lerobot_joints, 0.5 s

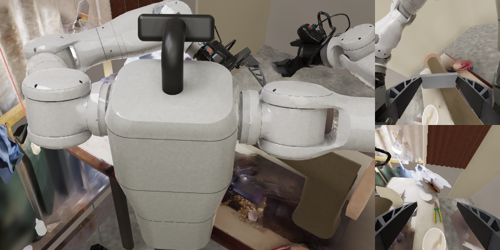R joints -31 9 18 -117 62 12 26, 432 -259 331, 62 58 -53, 75 -63 19, 89. L joints 22 -66 -15 -96 -31 -13 -66, 246 -160 343, -54 -71 -46, -48 70 -52, 83. Camera -574 -55 1093, 69 4 -72, 6 -100 0
{"right_j1.pos": -31.0, "right_j2.pos": 8.6, "right_j3.pos": 18.0, "right_j4.pos": -117.4, "right_j5.pos": 62.4, "right_j6.pos": 11.6, "right_j7.pos": 25.6, "right_grip.pos": 99, "left_j1.pos": 22.1, "left_j2.pos": -66.4, "left_j3.pos": -15.3, "left_j4.pos": -95.9, "left_j5.pos": -30.5, "left_j6.pos": -12.7, "left_j7.pos": -66.2, "left_grip.pos": 92}

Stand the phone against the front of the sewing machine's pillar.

{"right_j1.pos": -24.0, "right_j2.pos": 8.7, "right_j3.pos": 12.7, "right_j4.pos": -116.6, "right_j5.pos": 59.9, "right_j6.pos": 8.4, "right_j7.pos": 29.6, "right_grip.pos": 99, "left_j1.pos": 23.1, "left_j2.pos": -64.9, "left_j3.pos": -17.4, "left_j4.pos": -93.5, "left_j5.pos": -32.8, "left_j6.pos": -14.7, "left_j7.pos": -65.7, "left_grip.pos": 76}
